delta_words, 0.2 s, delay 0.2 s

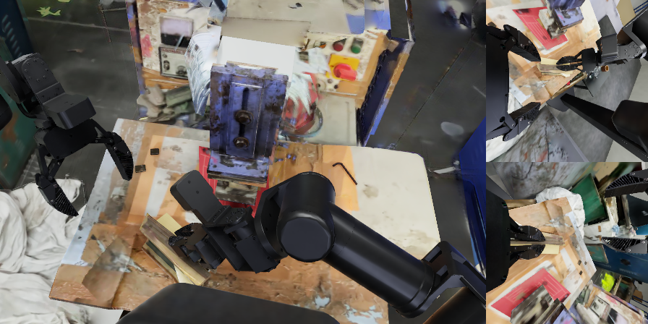R -73 781 406, -51 76 39, 61 0 79, 8. L -199 679 424, 40 82 -41, -69 -2 -72, 101. Camera 855, 5 79 61, 100 -6 0

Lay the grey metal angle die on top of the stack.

R right 1 away 1 tipaway 0 open 21 L right 0 close 1
